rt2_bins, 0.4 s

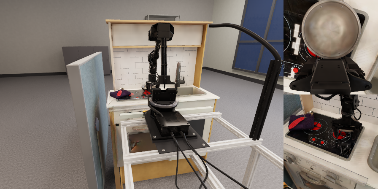R 322 -27 93, 2 0 -100, 32 -95 1, 55. Camera -529 160 364, 94 -13 -33, -14 -99 -1

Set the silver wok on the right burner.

0 127 127 128 128 128 128 0
